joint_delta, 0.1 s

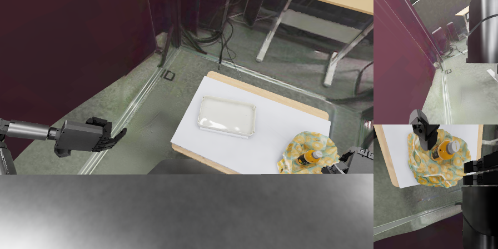R joints 67 -55 29 65 -75 -96 -35, 149 -609 222, -4 -10 -99, -14 99 -9, 83, tips -105 -30 155, -149 -117 153, -129 -140 154, -52 -80 41, -35 -101 43. L joints -80 -74 -126 89 -62 -111 4, 345 412 255, 89 29 -34, 28 -96 -8, 163, tips -105 6 160, -200 183 118, -177 207 118, -47 84 40, -29 104 39. Torso joints 43. Base. Camera 40 0 949, 40 0 -92, 0 -100 0

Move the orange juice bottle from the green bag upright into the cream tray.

R500500500500500500500498t500500500i500500500m500500500l500500500 L500500500500500500500499t500500500i500500500m500500500r500500500l500500499 B509505511
